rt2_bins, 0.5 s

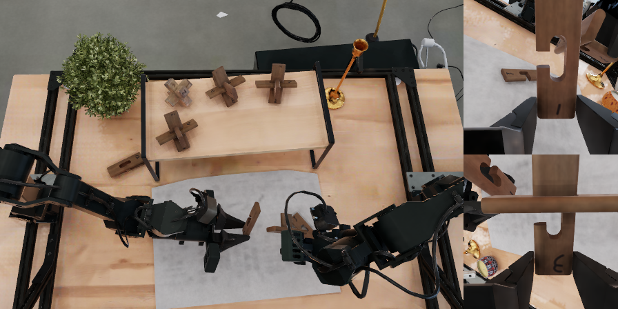R -120 -103 134, 3 60 -80, -1 -80 -60, 28. L -72 -9 99, -4 -97 -26, -87 -9 48, 28. Camera -201 26 926, 35 -2 -94, -2 -100 1

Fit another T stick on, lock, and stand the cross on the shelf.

0 128 128 128 128 128 128 255 128 121 134 93 64 126 253
